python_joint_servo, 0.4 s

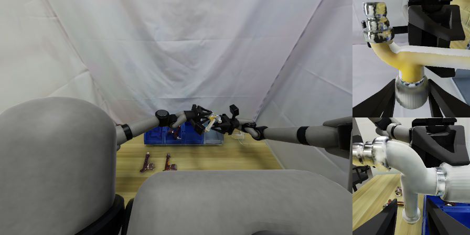R joints -43 54 -79 -75 78 -44 -86, 409 -123 199, -15 99 6, 98 16 -11, 35. L joints -31 37 -55 -105 -49 -27 0, 450 -111 231, 20 -97 -15, -11 13 -99, 37. Torso joints 630. Base. Camera 66 58 617, 69 0 -72, -1 -100 -1
right.servo_j([-0.759, 0.946, -1.384, -1.302, 1.366, -0.768, -1.495])
right.gripper.move(0.035)
left.servo_j([-0.533, 0.648, -0.968, -1.830, -0.856, -0.471, 0.003])
left.gripper.move(0.037)
torso.move(0.630)
base.move(0.000, 0.000, 0.000)

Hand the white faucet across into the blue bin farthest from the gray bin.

right.servo_j([-0.730, 0.966, -1.312, -1.208, 1.388, -0.776, -1.625])
right.gripper.move(0.036)
left.servo_j([-0.524, 0.665, -0.966, -1.862, -0.833, -0.428, -0.026])
left.gripper.move(0.000)
